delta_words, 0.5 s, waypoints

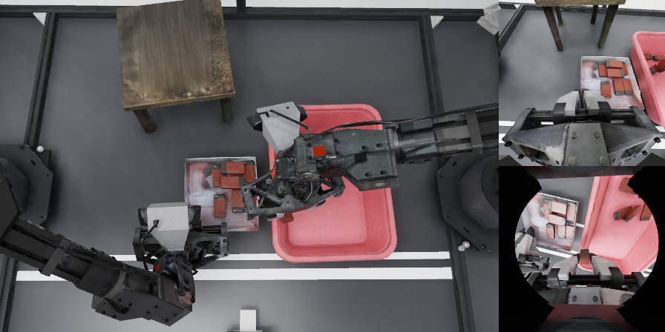R 62 689 139, -6 100 -8, 96 8 27, 22. L -110 741 140, -4 66 75, 100 0 6, 2. Camera 795, 1 96 29, 100 -1 0

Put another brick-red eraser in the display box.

R left 129 away 27 tipnear 3 cw 14 tipleft 1 close 11 L right 0 tipaway 0 close 2
